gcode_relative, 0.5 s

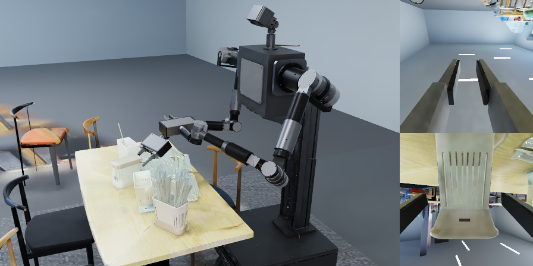R 593 -195 92, 81 30 -50, -35 94 -1, 82. L 477 -59 352, 10 -99 5, 99 10 -2, 17. Camera 967 1666 927, -33 -88 -34, -94 35 0

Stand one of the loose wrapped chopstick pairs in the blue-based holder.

T1 G91 G1 X-39.4 Y-13.7 Z27.1 A0.0 B0.0 C0.0 S81.9
T2 G91 G1 X0.0 Y0.0 Z0.0 A0.0 B0.0 C0.0 S16.8
